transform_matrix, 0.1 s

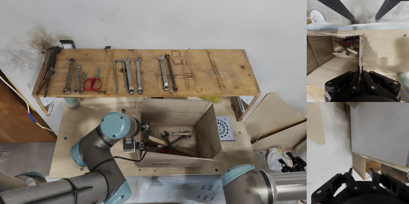R 364 -723 -22, 82 54 17, -55 84 1, 62. L 399 49 262, 42 -16 -89, 2 99 -17, 4. Camera -7 12 1068, 55 -3 -83, -2 -100 3
right matrix: 0.142 -0.547 0.825 0.364 0.101 0.837 0.538 -0.723 -0.985 0.006 0.174 -0.022; gripper: 0.062
left matrix: -0.908 0.016 0.418 0.399 -0.057 0.985 -0.163 0.049 -0.414 -0.172 -0.894 0.262; gripper: 0.004

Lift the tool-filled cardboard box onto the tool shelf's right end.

right matrix: 0.143 -0.548 0.824 0.364 0.101 0.837 0.538 -0.723 -0.985 0.007 0.175 -0.022
left matrix: -0.910 0.017 0.415 0.397 -0.056 0.985 -0.163 0.015 -0.412 -0.171 -0.895 0.260; gripper: 0.000
